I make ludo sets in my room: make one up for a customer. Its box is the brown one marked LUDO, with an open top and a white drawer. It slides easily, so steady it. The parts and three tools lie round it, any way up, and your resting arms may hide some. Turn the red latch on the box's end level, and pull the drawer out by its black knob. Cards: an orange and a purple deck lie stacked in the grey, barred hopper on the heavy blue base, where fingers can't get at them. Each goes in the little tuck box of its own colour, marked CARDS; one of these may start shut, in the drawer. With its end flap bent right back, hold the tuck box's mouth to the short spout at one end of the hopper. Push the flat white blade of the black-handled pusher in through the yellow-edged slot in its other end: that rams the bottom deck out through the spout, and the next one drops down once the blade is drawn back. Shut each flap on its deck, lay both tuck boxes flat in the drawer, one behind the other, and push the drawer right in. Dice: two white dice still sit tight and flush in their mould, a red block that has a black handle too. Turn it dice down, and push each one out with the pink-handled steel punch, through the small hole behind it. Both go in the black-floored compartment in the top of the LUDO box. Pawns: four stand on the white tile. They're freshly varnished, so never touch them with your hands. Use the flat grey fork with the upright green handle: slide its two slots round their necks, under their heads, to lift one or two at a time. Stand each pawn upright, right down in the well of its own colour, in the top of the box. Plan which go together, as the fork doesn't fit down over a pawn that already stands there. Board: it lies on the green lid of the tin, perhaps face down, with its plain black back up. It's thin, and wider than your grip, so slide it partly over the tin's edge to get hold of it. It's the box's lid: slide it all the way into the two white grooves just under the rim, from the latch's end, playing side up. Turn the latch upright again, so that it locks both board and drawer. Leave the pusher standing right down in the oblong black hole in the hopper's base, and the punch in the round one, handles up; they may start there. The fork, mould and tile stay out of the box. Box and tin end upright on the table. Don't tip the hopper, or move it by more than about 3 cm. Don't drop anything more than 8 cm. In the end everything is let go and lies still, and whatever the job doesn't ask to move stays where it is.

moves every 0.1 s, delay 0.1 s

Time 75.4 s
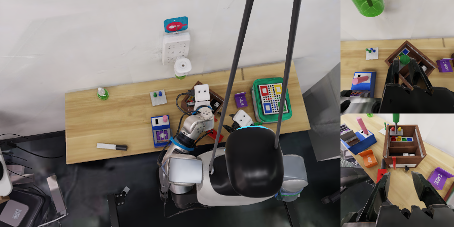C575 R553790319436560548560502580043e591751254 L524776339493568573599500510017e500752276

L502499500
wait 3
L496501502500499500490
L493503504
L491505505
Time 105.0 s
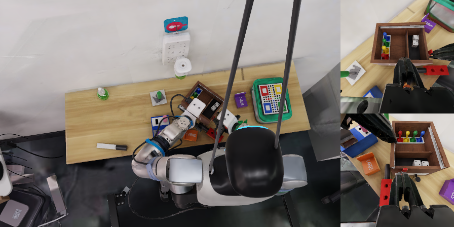C575 R541794321439565545560500580000e584753259 L525789329546568557578500437000e478742274

R508503506 L496507495497500501500
R507505505 L496507495497500501500
R507507505 L497506495497500502500
R506505503 L497506495497500502500
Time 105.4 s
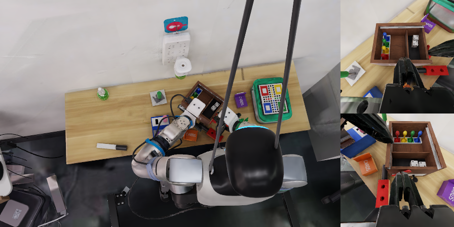C575 R542795323439564545560500580000e585753261 L525789329546568557578500437000e478742274

R505504501 L497506495497500502500
R504502500 L497506494497500502500
R504502500 L497506494497500502500
R504502500 L497506494497500502500
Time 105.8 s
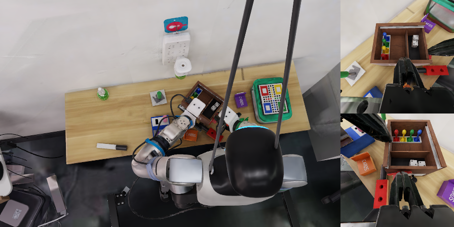C575 R543795323438564545560500580000e585753261 L525789329546568557578500437000e478742274

R504502500 L497506494497500502500
R503502500 L497506495497500502500
R503502500 L497506495497500502500
R502501500 L497506494497500502500
L497506494497500502500
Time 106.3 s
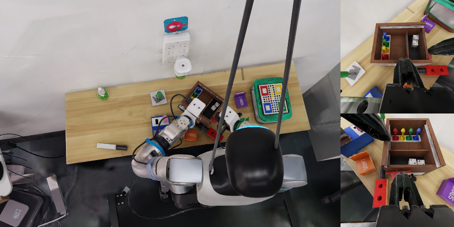C575 R544796323439565546560501580000e585753261 L525789329546568557578500437000e478742274

L497506495
L497506495
R506493498500499500527 L497506495
R512486496500498499527 L497506495
R523487503496494494518 L497506495
